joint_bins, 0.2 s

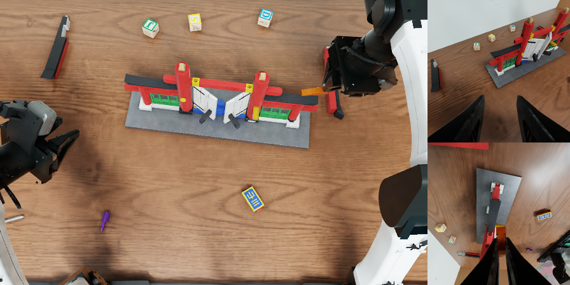R joints 3 115 120 -92 -16 85, 383 -186 219, 3 27 -96, -99 -12 -7, 10. L joints 36 70 52 -46 56 59, 288 293 220, 70 -51 -50, -59 -81 0, 41. Camera 31 37 885, 33 -1 -94, 1 -100 1

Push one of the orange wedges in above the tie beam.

137 135 144 125 130 149 0 128 128 128 128 128 128 112
